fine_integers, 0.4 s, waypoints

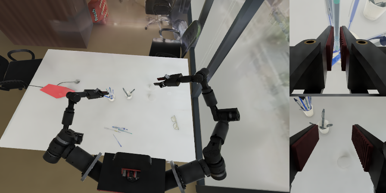R 609 -88 362, 31 68 -67, 91 -43 -1, 47. L 596 366 112, 51 -53 -67, -64 -76 11, 8. Camera -91 -42 1367, 48 3 -88, 10 -99 2
60931,-8838,36198,-21333,-13470,-9406,4711,59629,36569,11236,24433,-8237,10119,783

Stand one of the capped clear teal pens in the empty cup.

61101,-9036,36327,-21234,-13404,-9354,4914,59629,36569,10236,24452,-8258,9965,2036
